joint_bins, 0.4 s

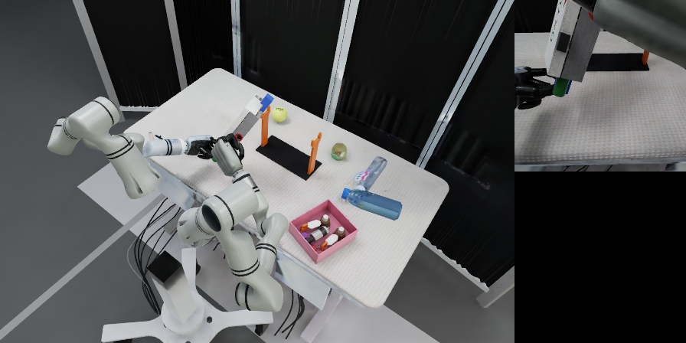R joints -12 -121 58 -107 -38 -52 -192, 290 7 275, 82 39 -41, -21 89 41, 25, tips -16 97 109, -32 120 134, -29 87 77, -41 86 60, -60 81 54. L joints 8 -98 -34 -118 -134 -31 -161, 319 108 119, 24 -97 10, 93 20 -29, 28, tips 17 94 112, 42 117 138, 36 84 80, 49 85 63, 64 81 53. Camera -328 -574 1150, 50 40 -77, 63 -78 0

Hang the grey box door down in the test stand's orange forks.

147 128 122 139 145 136 105 73 128 128 128 128 128 128 128 128 128 128 128 128 128 128 128 138 117 131 128 136 128 125 0 128 128 128 128 128 128 128 128 128 128 128 128 128 128 128
